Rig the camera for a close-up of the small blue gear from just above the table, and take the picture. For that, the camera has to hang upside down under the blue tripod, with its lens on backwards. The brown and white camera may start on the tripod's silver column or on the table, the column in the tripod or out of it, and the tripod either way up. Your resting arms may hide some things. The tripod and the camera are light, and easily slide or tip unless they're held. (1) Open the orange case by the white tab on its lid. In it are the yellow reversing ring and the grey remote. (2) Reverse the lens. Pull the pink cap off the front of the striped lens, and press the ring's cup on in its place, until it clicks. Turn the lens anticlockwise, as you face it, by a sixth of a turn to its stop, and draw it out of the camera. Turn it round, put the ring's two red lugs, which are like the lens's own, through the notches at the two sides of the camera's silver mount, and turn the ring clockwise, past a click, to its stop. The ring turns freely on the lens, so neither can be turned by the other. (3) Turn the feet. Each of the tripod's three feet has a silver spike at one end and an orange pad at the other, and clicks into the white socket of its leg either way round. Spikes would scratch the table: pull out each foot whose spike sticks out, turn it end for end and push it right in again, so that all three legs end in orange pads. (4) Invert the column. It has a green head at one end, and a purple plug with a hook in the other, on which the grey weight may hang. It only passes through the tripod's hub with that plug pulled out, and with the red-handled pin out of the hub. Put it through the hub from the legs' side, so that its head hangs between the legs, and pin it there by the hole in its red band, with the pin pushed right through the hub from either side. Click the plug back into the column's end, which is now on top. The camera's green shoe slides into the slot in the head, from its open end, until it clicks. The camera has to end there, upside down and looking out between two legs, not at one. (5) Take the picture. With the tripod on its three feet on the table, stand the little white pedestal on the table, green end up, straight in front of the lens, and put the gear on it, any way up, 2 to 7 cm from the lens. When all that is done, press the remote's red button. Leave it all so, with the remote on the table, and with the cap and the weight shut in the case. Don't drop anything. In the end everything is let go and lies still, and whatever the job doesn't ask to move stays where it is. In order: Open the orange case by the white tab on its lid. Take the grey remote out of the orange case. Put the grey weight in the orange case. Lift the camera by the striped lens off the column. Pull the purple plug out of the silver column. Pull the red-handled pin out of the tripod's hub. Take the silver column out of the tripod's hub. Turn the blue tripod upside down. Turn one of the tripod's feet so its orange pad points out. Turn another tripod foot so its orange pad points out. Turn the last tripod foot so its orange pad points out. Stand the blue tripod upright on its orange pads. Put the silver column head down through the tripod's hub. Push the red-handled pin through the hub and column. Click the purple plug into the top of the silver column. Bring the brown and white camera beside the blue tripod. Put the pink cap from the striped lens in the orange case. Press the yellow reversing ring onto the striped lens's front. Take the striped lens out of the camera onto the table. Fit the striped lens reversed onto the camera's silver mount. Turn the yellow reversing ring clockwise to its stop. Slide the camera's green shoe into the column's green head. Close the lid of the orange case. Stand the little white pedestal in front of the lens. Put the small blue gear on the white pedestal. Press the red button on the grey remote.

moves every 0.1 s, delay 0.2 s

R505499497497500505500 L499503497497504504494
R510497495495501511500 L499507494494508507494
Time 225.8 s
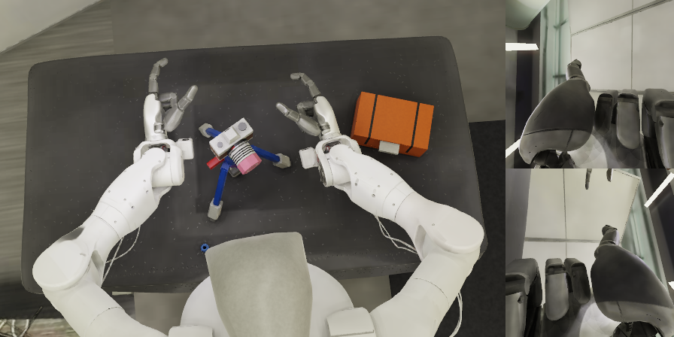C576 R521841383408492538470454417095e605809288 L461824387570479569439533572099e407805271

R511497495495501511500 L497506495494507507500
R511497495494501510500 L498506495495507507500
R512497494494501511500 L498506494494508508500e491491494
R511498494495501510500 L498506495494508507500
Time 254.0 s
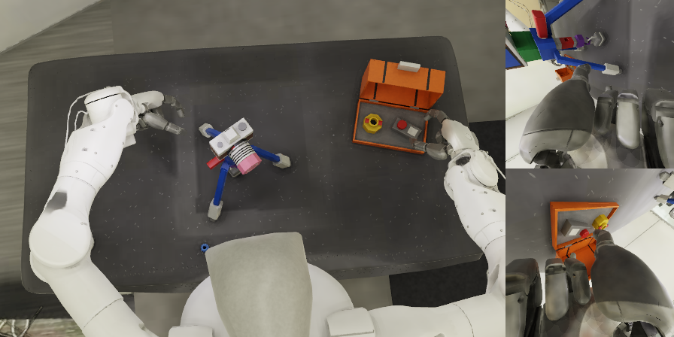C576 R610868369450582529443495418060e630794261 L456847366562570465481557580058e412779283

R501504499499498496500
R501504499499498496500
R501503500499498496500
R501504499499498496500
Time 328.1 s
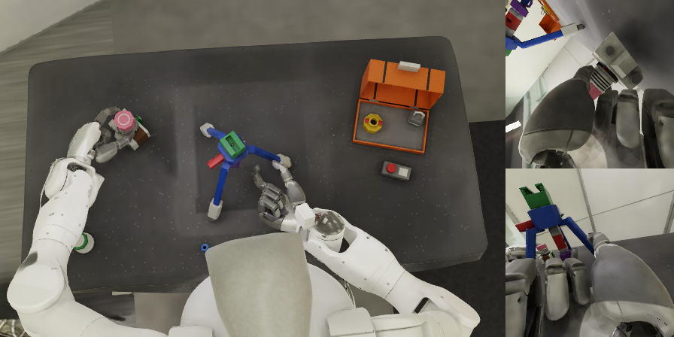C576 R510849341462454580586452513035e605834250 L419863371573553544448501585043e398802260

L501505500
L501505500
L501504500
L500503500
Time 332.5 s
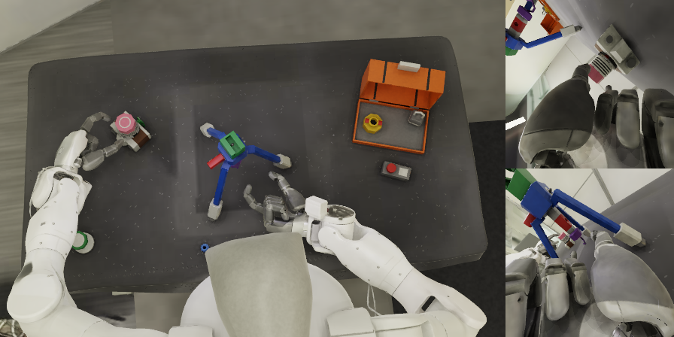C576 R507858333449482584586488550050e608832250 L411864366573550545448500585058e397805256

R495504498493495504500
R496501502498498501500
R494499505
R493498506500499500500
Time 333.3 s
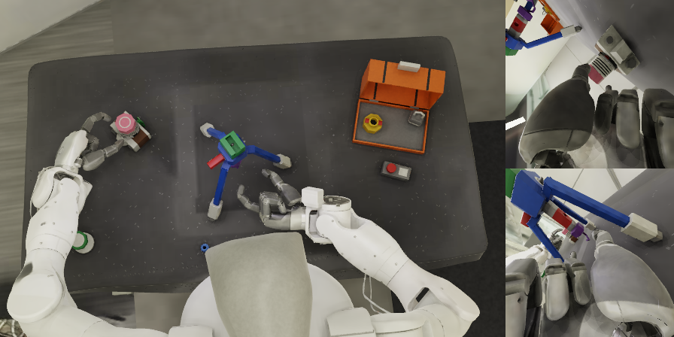C576 R502859335442487581582497558055e605833255 L412864366574550545448500585058e397805256

R496499503500499499500
R496500503e500498508 Le501505497
R497500503500499500500e500498508 Le501506497
R498500503
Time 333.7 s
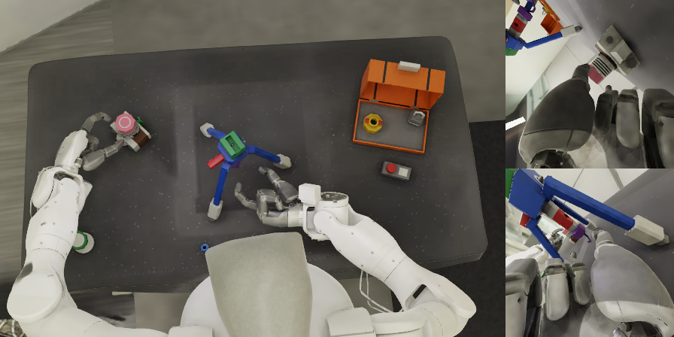C576 R500858336441488580581497559055e603834256 L412864367574550545448500585058e397806256

R497500502
R497499502500499500500
R498499502
R498500503
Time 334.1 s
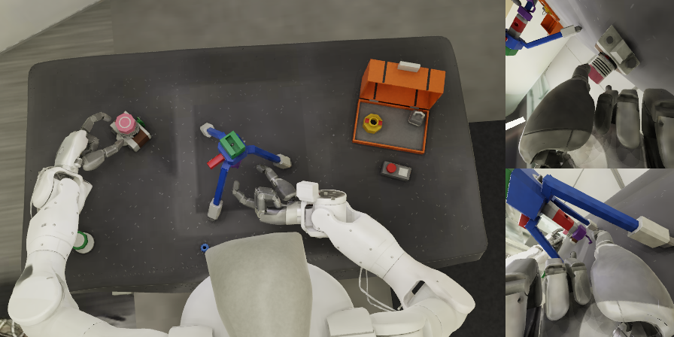C576 R499858337440488579580497560055e603833258 L412864366574550545448500585058e398807255

R497500502500499499500
R497499502
R497500502
R497500502500499500500
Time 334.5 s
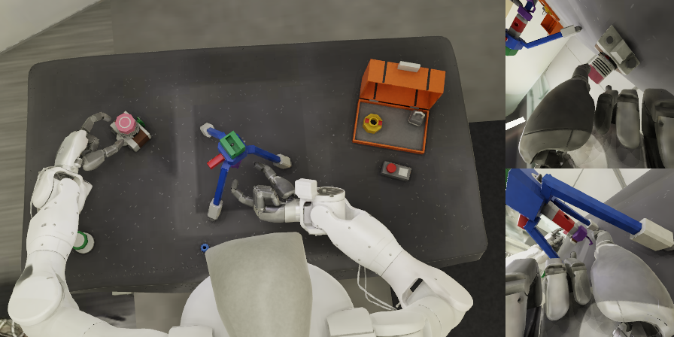C576 R498858338440488579580496561055e602833260 L412864366574550545448500585058e398807255

R498500502
hold
hold
hold
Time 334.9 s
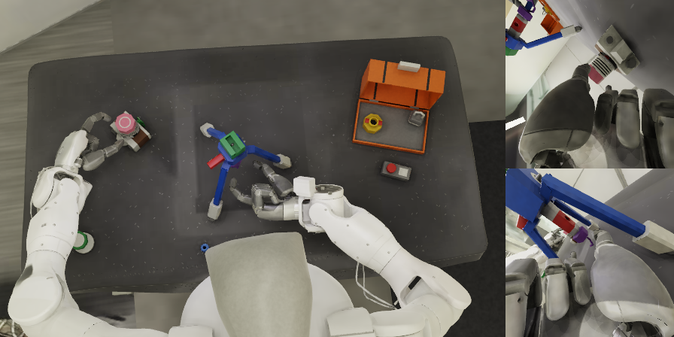C576 R497858339439488578579496561055e601834261 L412864366574550545448500585059e398807255

hold
R497499503
R495499506
R495499506
R495499505
R496499505
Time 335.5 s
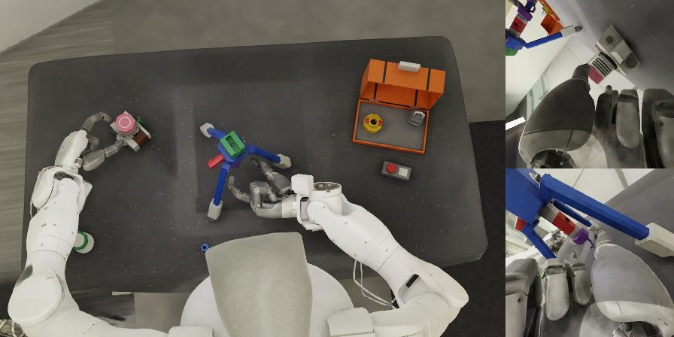C576 R496857341439488578579496561055e600834262 L412864366574550545448500585059e398807255

R496499505
R496499504
R497500504
R498500504
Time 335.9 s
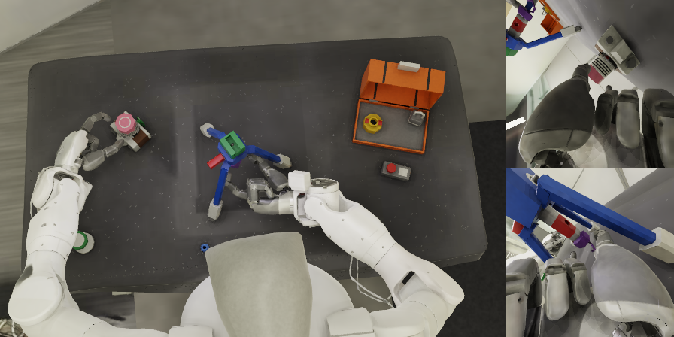C576 R494857343439488578579496561055e598835263 L412864366574550545448500585059e398807255

R497499503
R498499502
R499500502
R498500502
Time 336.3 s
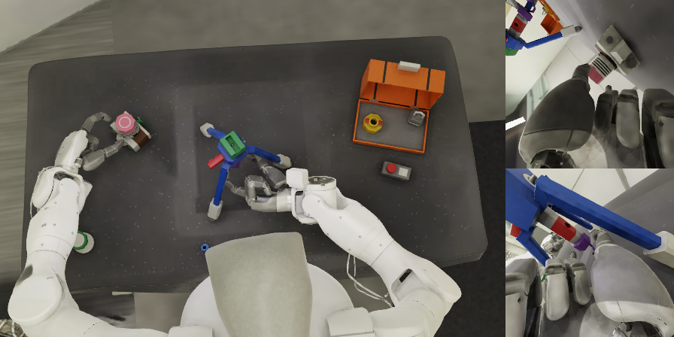C576 R493857344439488578579496561055e596835264 L412864366574550545448500585059e398807255

R498500502
R498500503
R498500503
R498499503
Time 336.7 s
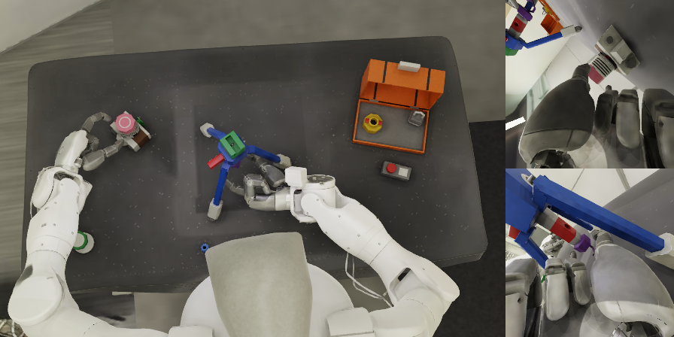C576 R492857345439488578579496561055e596835265 L412864366574550545448500585059e398807255

R498499503
R497500503
R497500502
R499500501499500500463e501497505
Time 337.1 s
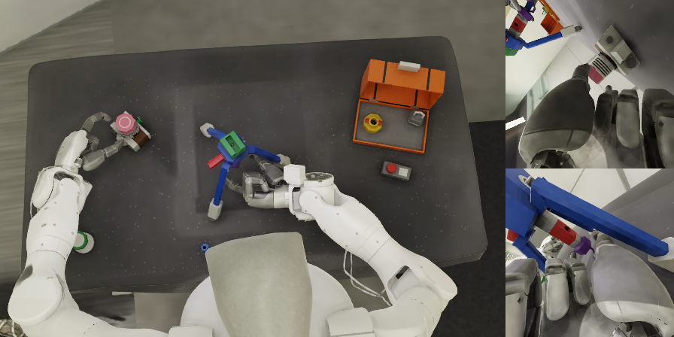C576 R491857346439488578579496561055e595835266 L412864366574550545448500585059e398807255

R500500501499500500463e503497504
R501500501500500499485
R501500500500500500492
R501500500500500500492
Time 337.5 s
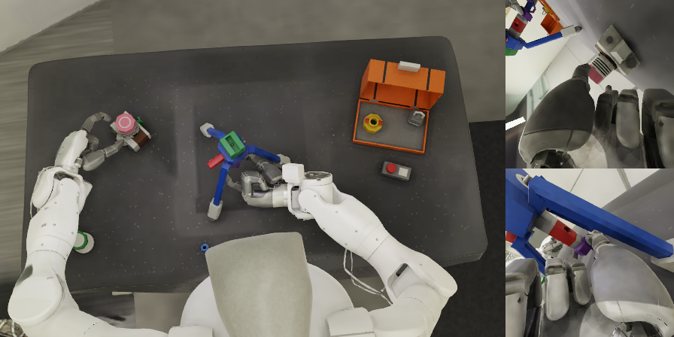C576 R491857346439489578579497561029e595835267 L412864366574550545448500585059e398807255

R500500501500500500492
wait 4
R500503500
R500505500
R501506500
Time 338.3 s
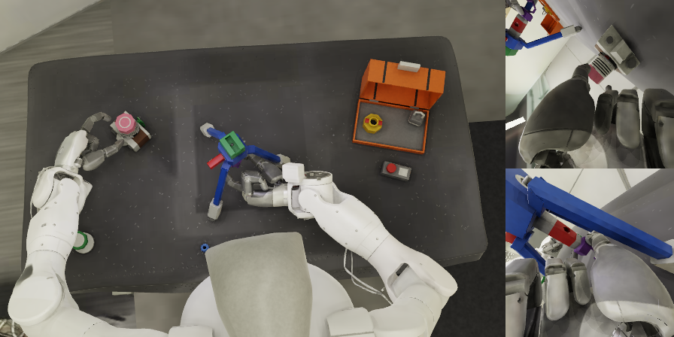C576 R491857347438489578579497562029e595834268 L412864366574550545448500585059e398807255

R501506500
R500505500
R500504500
R500503500
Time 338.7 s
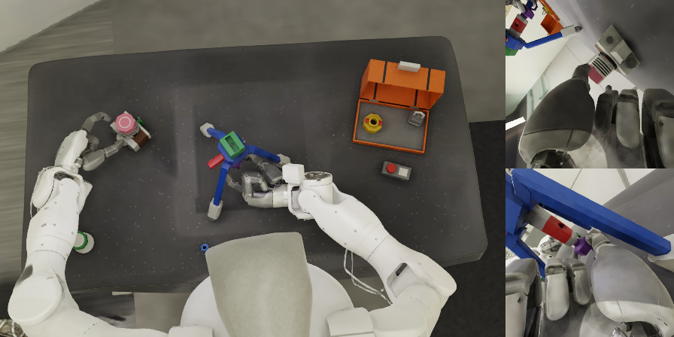C576 R491859347438489578579497562029e594835268 L412864366574550545448500585059e398807255

R500502500
R500503500
R500504500
R500503500
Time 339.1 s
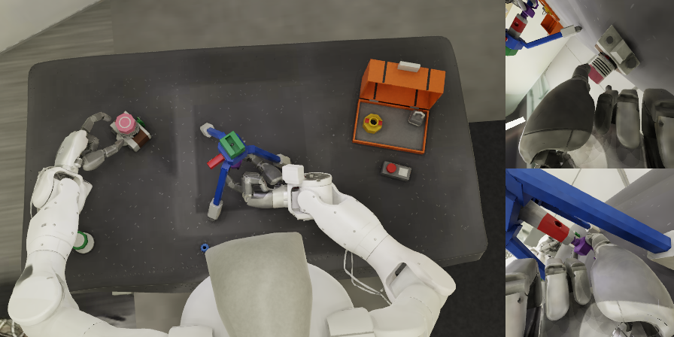C576 R491861347438489578579497562029e594835268 L412864366574550545448500585059e398807255

R500503500
R500503500
R500503500
R500503500
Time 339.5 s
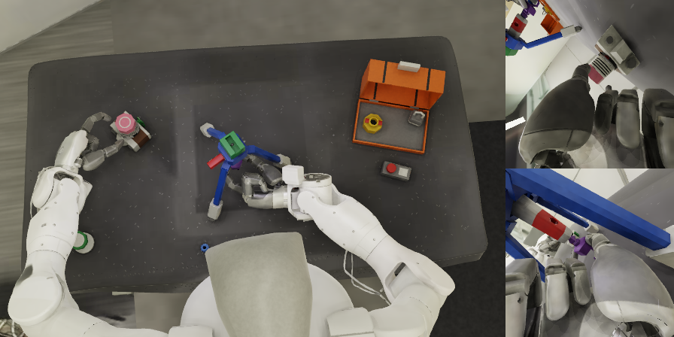C576 R491862346438489578579497562029e594835268 L412864366574550545448500585059e398807255

R500503500
hold
Re502497504
Re502497504
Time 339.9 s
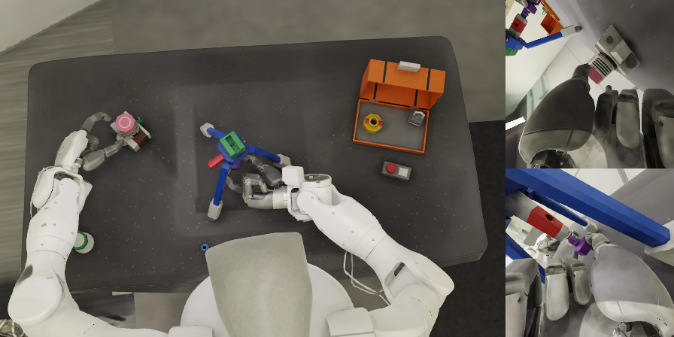C576 R491863346438489578579497562029e593835268 L412864366574550545448500585059e398807255

hold
hold
hold
R504500496504498498490
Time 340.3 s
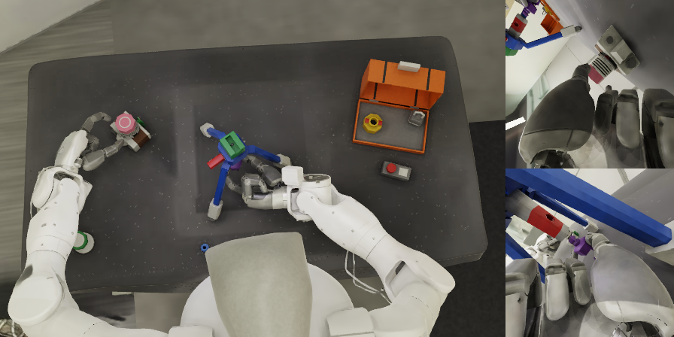C576 R491863346438489578579497562029e595834269 L412864366574550545448500585059e398807255

R509500492509496496490
R511500491510495496490
R507500494506497498490
R507500494506497497490
R509500491509495496490
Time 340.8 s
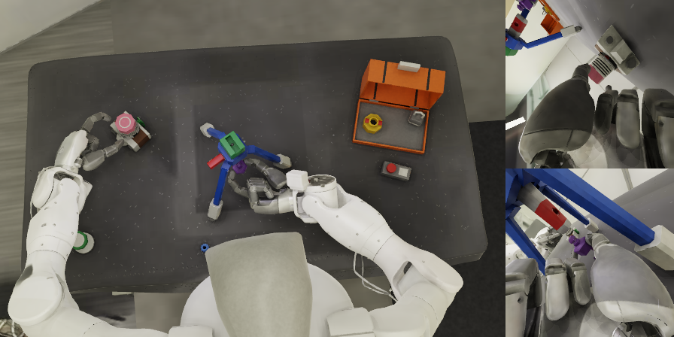C576 R495863343434483573575486565029e599832268 L412864366574550545448500585059e398807255

R511500491510495496490
R507500494506496498490e511489506
R507500493506496497490e511487508
R509499492509496496490
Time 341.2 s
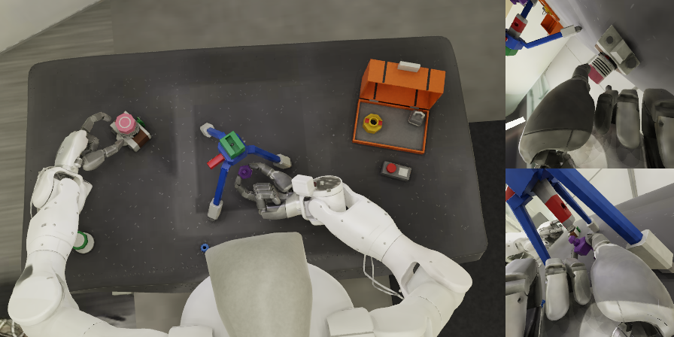C576 R498864340428479566569475567029e603829269 L412864366574550545448500585059e398807255

R510500491510495496490
R507500494507496497490
R507499494507497497490
R509499491509496497490e511486505
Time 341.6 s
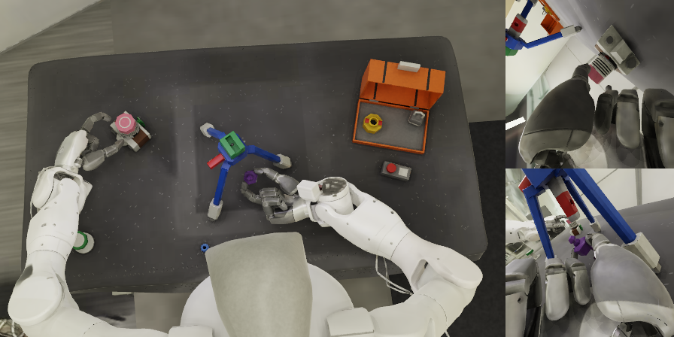C576 R501864337423475559564462568029e607824270 L412864366574550545448500585059e398807255

R511500490509495496490e512483507
R508500495506496497490
R507500494507496497490
R509500491509495497490
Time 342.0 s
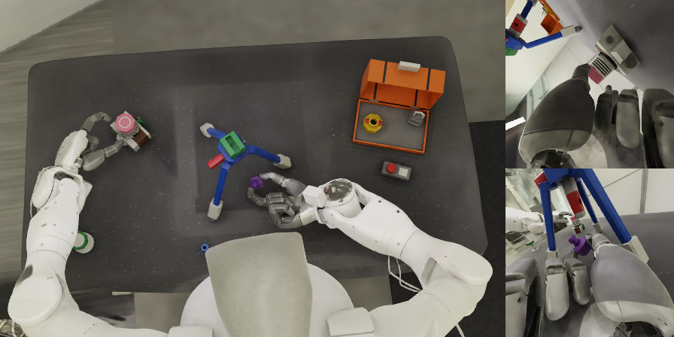C576 R505863333418472551557452566029e611820271 L412864366574550545448500585059e398807255

R510500490509495496490
R507500493506497497490e507486506
R507499494507497497490e507485507
R509498493510495496490
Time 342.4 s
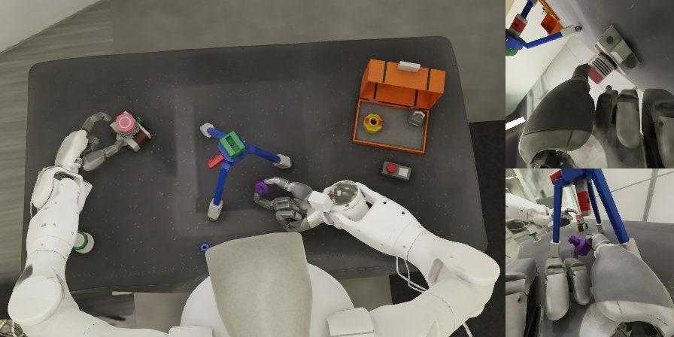C576 R508864330414471542551442564029e614816271 L412864366574550545448500585059e398807255

R510500491510495496490
R507500493506497498490
R507500493506497497490e505488504
R509500491509495496490e507484505
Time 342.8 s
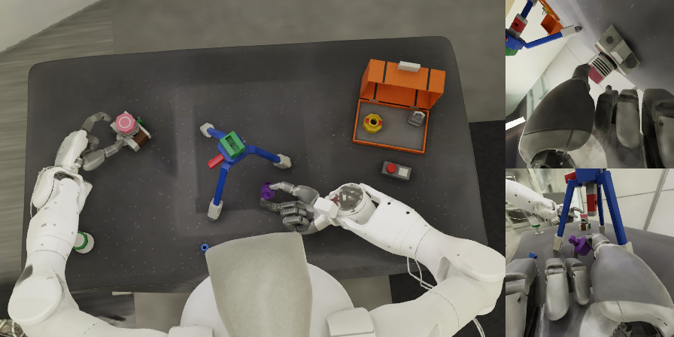C576 R512863327410471533544432558029e617811272 L412864366574550545448500585059e398807255

R511499492510495496490
R507500494506497497490
R507500494507496497490
R509500491509495497490
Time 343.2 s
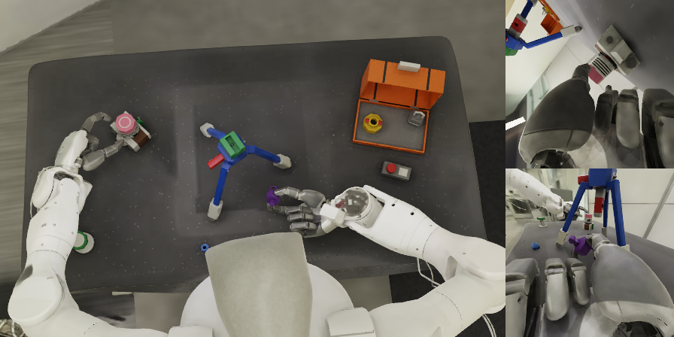C576 R515864323407472524537423553029e619806273 L412864366574550545448500585059e398807255

R511500491509495496490e506486501
R507500494506497497490e504487504
R507499495507497497490
R509500491509495497490
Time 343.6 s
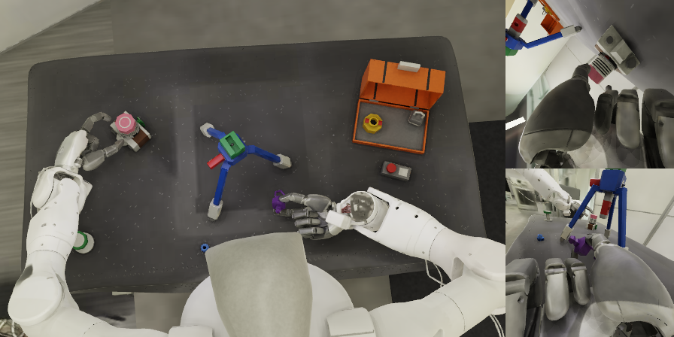C576 R519864320405474515530416545029e621803272 L412864366574550545448500585059e398807255

R510500491510495496490
R507499494507497497490
R507499493507497497490
R509500491509495497490e504488500
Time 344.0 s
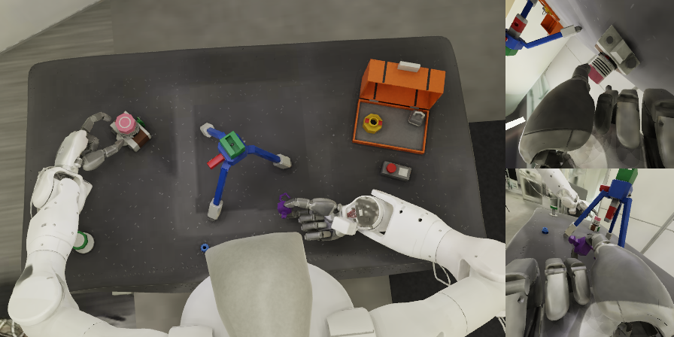C576 R522864317403478506523410536029e623799271 L412864366574550545448500585059e398807255

R510500491509495496490e505487500
R507499495507497497490
R507500494507497497490
R509500491508495497490
